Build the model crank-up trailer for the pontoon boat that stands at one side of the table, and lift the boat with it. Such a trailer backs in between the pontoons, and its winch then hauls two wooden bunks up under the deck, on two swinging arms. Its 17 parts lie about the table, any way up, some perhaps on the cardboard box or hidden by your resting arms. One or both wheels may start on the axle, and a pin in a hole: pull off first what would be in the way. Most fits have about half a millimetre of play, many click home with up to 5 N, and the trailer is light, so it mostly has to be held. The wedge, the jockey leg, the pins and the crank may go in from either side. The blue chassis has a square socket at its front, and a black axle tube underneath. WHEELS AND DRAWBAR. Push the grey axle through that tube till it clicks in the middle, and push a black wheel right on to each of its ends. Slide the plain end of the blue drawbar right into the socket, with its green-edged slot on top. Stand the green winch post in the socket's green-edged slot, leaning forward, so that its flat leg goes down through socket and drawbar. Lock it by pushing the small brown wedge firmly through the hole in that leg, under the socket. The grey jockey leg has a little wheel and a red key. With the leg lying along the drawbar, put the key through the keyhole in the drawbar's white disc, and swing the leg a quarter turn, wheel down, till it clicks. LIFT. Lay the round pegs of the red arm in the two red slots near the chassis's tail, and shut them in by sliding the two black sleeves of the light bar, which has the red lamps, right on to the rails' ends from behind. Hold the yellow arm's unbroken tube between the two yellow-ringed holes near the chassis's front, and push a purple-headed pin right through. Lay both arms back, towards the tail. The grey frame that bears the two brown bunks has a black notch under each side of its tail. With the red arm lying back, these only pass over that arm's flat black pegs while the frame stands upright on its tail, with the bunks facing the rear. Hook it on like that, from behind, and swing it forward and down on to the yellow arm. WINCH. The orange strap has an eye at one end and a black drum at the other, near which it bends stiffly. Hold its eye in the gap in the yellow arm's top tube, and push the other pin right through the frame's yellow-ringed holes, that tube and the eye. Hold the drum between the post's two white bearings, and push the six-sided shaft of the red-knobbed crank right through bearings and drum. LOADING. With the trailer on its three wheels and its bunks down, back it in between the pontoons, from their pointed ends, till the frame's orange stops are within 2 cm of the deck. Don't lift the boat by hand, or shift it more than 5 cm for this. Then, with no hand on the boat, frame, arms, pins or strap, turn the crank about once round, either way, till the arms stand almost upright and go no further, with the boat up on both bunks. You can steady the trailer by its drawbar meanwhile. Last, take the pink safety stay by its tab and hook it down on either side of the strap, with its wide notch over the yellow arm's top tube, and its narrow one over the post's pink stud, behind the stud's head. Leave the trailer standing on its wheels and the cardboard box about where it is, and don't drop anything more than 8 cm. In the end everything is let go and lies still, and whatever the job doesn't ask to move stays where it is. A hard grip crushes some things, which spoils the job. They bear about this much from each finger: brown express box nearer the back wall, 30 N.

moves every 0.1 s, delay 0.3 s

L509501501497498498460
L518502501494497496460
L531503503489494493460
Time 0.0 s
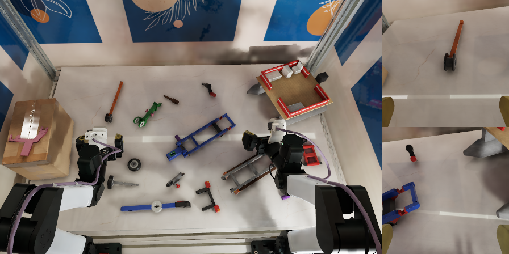C562 R560705357473541587596520520093 L421705352487535593599513509093

L537498506487490491477
L524495505490489493487
L521501500487487493500
L522507496484486493500
L523505497485487493500
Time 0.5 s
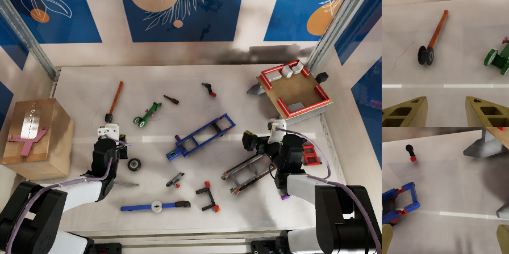C562 R560705357473541587596520520093 L433706354490546588599507508032

L529507498484488493500
L527516494480486494500
L524518493481488496500
L526516492481488495500
L527515491480487495500
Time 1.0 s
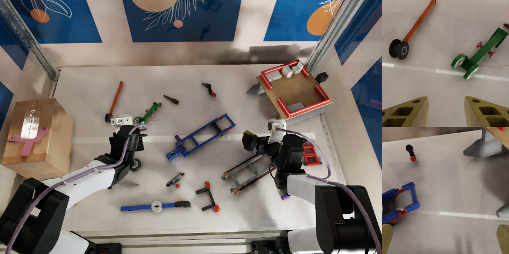C562 R560705357473541587596520520093 L446705356487559580598497518031

L524513492482488496500
L528513491481489495500
L529515488478488495500
L527514488480490495500
L531515486479491494500
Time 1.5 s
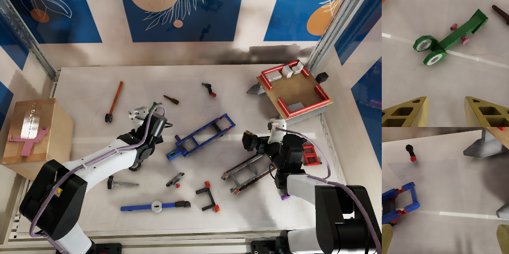C562 R560705357473541587596520520093 L460707358486574566595491529031

L529516483478491495500
L527515486479491496500
L524514484480492496500
L518514481481493498500
L515512482482494499500
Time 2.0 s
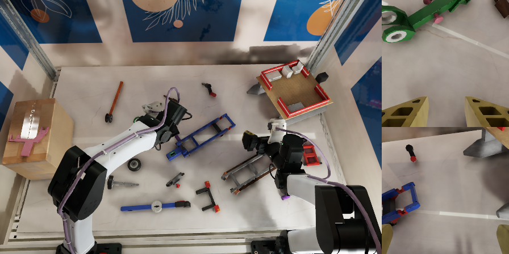C562 R560705357473541587596520520093 L475709360489586551590487541031

L513512483484495499500
L509512483486496500500
L507511483488497501500
L507510484489498502500
L507510486489498502500
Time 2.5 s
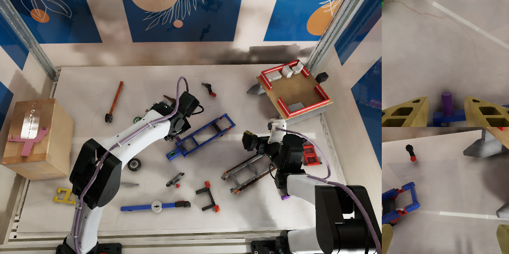C562 R560705357473541587596520520093 L484710360493592538586486550031

L507510487489498501500
L507510487489498501500
L504510486490499502500
L501509486492499503500
L498509486493500504500
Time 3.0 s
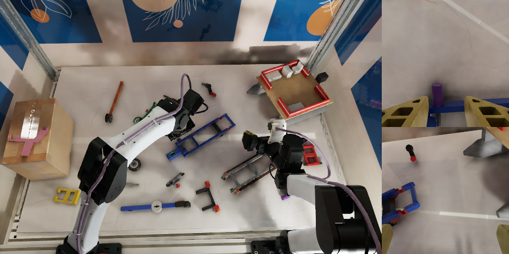C562 R560705357473541587596520520093 L487710360495595532584486553031

L498509487493500504500
L498509488493500504500
L498508489494500504500
L498507490495501503500
L498505492496501502500
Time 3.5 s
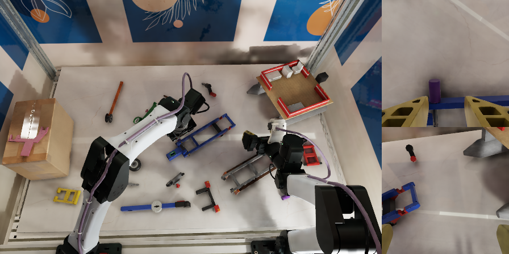C562 R560705357473541587596520520093 L489711359495595530583487554031

L498502495
L498501498
hold
hold
hold
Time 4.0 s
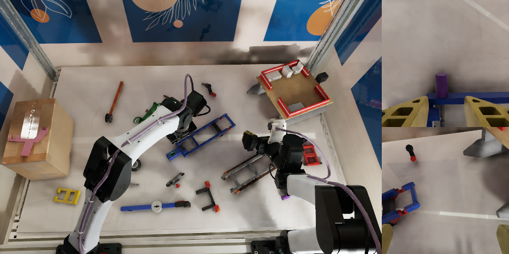C562 R560705357473541587596520520093 L488713357493597525584492554031

hold
L499507503
L497514505
L496519506500499501500
L496522506
L497521506
L497517507
L498511508
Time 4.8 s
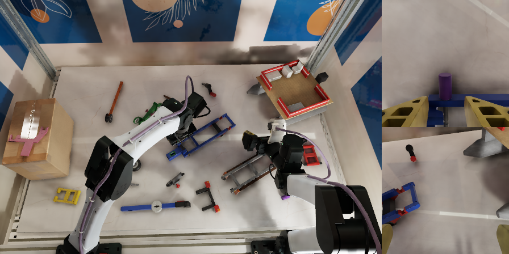C562 R560705357473541587596520520093 L488715356492597523584494555031

L499510509503500499500
L498512509
L497514509
L496515508
L495512507
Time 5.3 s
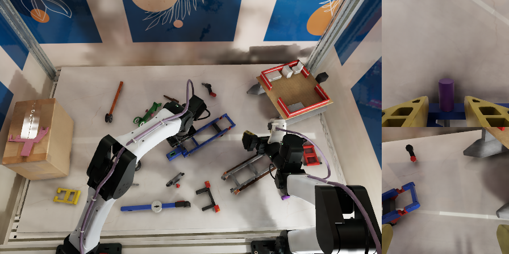C562 R560705357473541587596520520093 L488719356491597522584495555031

L495510506
L495507507
L496506507
L496506507
L496506507
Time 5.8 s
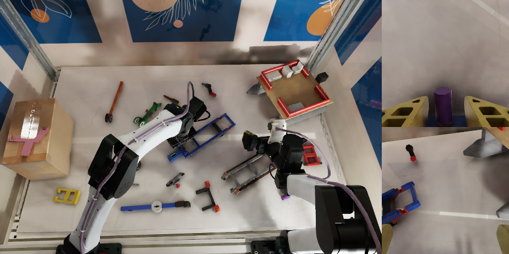C562 R560705357473541587596520520093 L488722356491597523584495555031

L496505506
L497503504
L499501503
L500499501
hold
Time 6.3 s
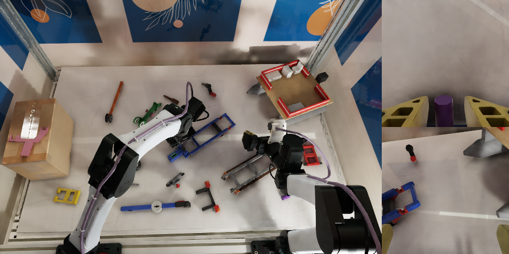C562 R560705357473541587596520520093 L487723358491597523584494555031

hold
hold
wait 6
L499499500500500500469
L499499500500500500469
L500498500500500500487
